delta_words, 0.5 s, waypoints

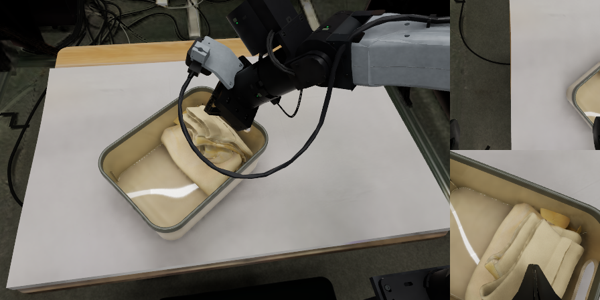R -2 423 344, -59 78 22, 35 0 94, 0. L -309 244 252, -5 88 46, 99 -1 14, 98. Camera 565, 4 85 53, 100 -5 0

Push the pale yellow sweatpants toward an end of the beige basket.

R left 10 down 26 near 7 ccw 2 L right 0 tipaway 0
